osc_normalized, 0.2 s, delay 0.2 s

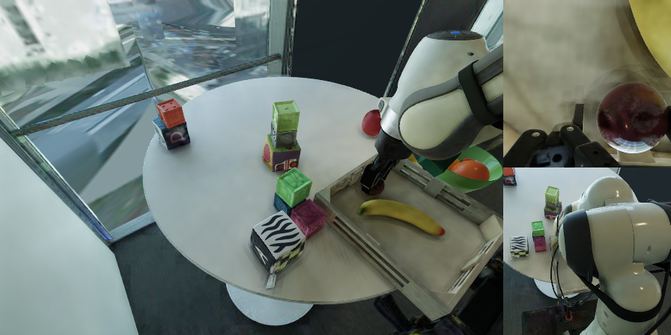R 483 -33 34, -1 -1 -100, -11 99 0, 65. Camera 324 438 505, 58 -38 -72, -55 -83 -1

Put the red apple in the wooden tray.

[0.108, -0.135, 0.100, 0.004, -0.005, -0.016, -0.99]
